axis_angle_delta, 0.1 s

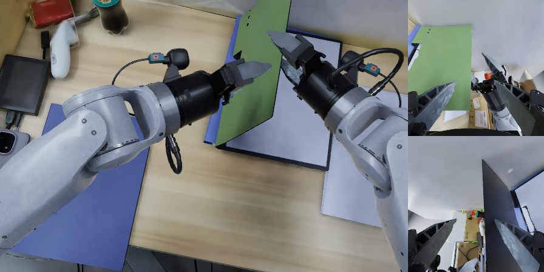R 520 -104 252, 72 64 -26, -3 -34 -94, 75. L 452 -70 269, 53 -78 -32, -5 -40 91, 75. Camera 142 -22 874, 33 3 -94, 10 -100 0

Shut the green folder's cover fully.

right position: -0.2 -1.3 -0.8; rotation: -0.65 0.60 0.47 0.9; gripper: 7.5
left position: -0.2 1.1 -0.5; rotation: 0.31 0.93 0.21 0.1
